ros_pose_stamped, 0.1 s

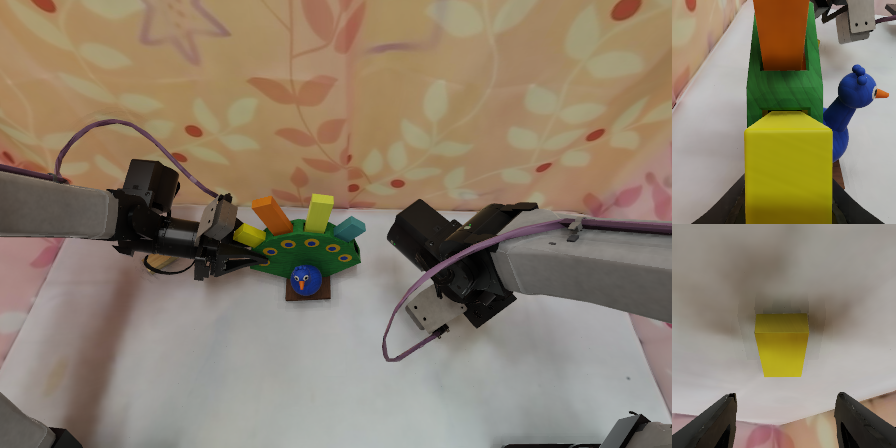R 246 -218 56, 27 -42 -87, 85 53 1, 49. L 300 119 84, -2 -95 -33, -99 -2 10, 27. Camera 53 3 574, 52 -1 -86, -1 -100 0
right_pose: {position: {x: 0.2455, y: -0.2176, z: 0.0565}, orientation: {x: 0.470, y: 0.845, z: -0.122, w: 0.224}}
right_gripper: {position: 0.0494}
left_pose: {position: {x: 0.3001, y: 0.1192, z: 0.0845}, orientation: {x: 0.601, y: -0.549, z: 0.382, w: 0.437}}
left_gripper: {position: 0.0269}

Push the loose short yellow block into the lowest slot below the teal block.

right_pose: {position: {x: 0.2453, y: -0.2180, z: 0.0545}, orientation: {x: 0.470, y: 0.845, z: -0.122, w: 0.226}}
right_gripper: {position: 0.0502}
left_pose: {position: {x: 0.3000, y: 0.1194, z: 0.0844}, orientation: {x: 0.602, y: -0.548, z: 0.382, w: 0.437}}
left_gripper: {position: 0.0000}
